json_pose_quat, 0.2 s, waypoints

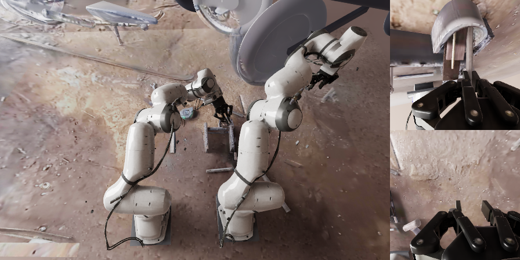R 562 -669 344, 0 1 -100, -3 -100 -1, 46. L 495 -226 107, -65 -45 -62, 39 -89 24, 12. Camera -164 11 1269, 46 -2 -89, -4 -100 1
{"right": {"position": [0.562, -0.669, 0.344], "rotation": [0.003, -1.000, 0.014, 0.002], "gripper": 0.046}, "left": {"position": [0.495, -0.226, 0.107], "rotation": [0.195, 0.889, 0.132, -0.392], "gripper": 0.012}}

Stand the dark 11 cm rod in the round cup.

{"right": {"position": [0.563, -0.668, 0.344], "rotation": [0.002, -1.000, 0.015, 0.002]}, "left": {"position": [0.497, -0.226, 0.106], "rotation": [0.195, 0.891, 0.130, -0.389], "gripper": 0.000}}
